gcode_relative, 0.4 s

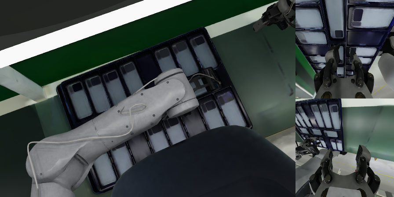R 404 -421 264, 2 27 -96, 1 -96 -27, 75. L 306 -145 121, 3 -21 -98, -100 -5 -2, 29. Camera 193 19 1003, 18 -7 -98, -37 -93 0

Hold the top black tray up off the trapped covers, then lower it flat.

T1 G91 G1 X-1.1 Y0.0 Z0.2 A-0.5 B0.7 C-0.1 S74.9
T2 G91 G1 X-0.4 Y-16.9 Z-17.7 A0.3 B0.7 C-0.7 S28.6
